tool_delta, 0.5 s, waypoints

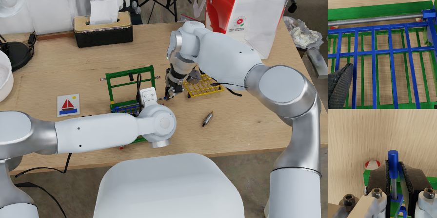R 12 966 819, -22 97 12, 22 16 -96, 9. L -65 964 742, -16 74 66, 97 0 24, 80. Camera 1037, 0 78 62, 100 0 0

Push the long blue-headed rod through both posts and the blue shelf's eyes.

R498495499502502501491 L499492504503502500460
